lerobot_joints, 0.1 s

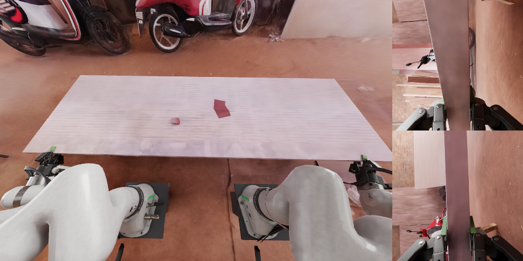R joints 68 -78 -147 -77 81 124 -62, 235 -1042 -14, 92 -39 -5, -6 -1 -100, 32. L joints -60 -81 142 -85 -60 118 -117, 269 941 -14, 99 10 2, 1 4 -100, 32. Camera 65 12 694, 45 0 -89, 1 -100 0
{"right_j1.pos": 67.6, "right_j2.pos": -78.2, "right_j3.pos": -147.4, "right_j4.pos": -77.0, "right_j5.pos": 81.4, "right_j6.pos": 124.5, "right_j7.pos": -62.2, "right_grip.pos": 35, "left_j1.pos": -60.3, "left_j2.pos": -80.7, "left_j3.pos": 141.5, "left_j4.pos": -84.6, "left_j5.pos": -60.2, "left_j6.pos": 117.7, "left_j7.pos": -116.7, "left_grip.pos": 35}

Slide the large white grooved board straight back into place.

{"right_j1.pos": 68.5, "right_j2.pos": -78.5, "right_j3.pos": -146.2, "right_j4.pos": -74.4, "right_j5.pos": 82.0, "right_j6.pos": 123.5, "right_j7.pos": -60.7, "right_grip.pos": 0, "left_j1.pos": -56.5, "left_j2.pos": -78.8, "left_j3.pos": 142.8, "left_j4.pos": -88.4, "left_j5.pos": -58.9, "left_j6.pos": 114.9, "left_j7.pos": -116.9, "left_grip.pos": 0}
